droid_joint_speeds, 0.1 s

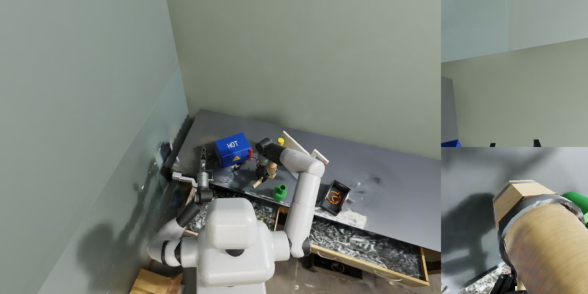R joints 107 24 -143 -68 -140 14 -73, 428 -210 94, -31 1 -95, -76 -60 25, 21. L joints -14 27 41 -120 -90 -41 31, 524 116 301, 100 -4 8, -8 -15 98, 57. Camera -161 42 1340, 56 -2 -83, -6 -100 -2

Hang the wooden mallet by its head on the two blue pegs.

[-0.05, -0.05, 0.00, 0.01, -0.02, 0.00, 0.01, 1.00, 0.00, 0.00, 0.00, 0.00, 0.00, 0.00, 0.00, 0.17]
